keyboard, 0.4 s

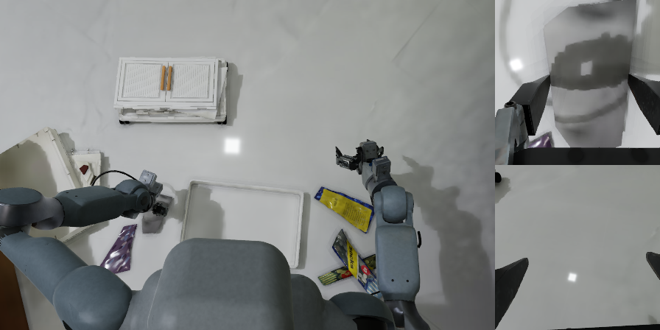R 324 1294 484, -18 59 79, 97 0 23, 101. L -320 1495 315, 2 100 8, 94 1 -35, 67. Camera 1518, 0 95 30, 100 0 0

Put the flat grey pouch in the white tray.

L> d56 r59 w7 e1 x14
